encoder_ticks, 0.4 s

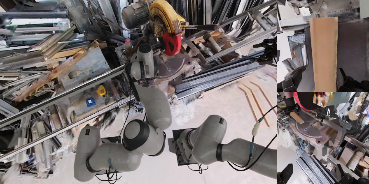R joints 53 -51 -84 -104 -6 98 -88, 429 -630 387, 36 61 -71, 86 -50 0, 89. L joints 81 -57 -106 -113 -63 114 -100, 484 -39 103, -1 0 -100, 98 21 -1, 76. Camera 25 39 1195, 29 -2 -96, -11 -99 -1
2656,1464,1088,870,1976,3168,1043,89,2966,1405,845,765,1331,3349,908,76

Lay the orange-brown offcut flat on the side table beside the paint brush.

2656,1464,1088,870,1976,3168,1043,89,2978,1387,840,780,1325,3347,909,76
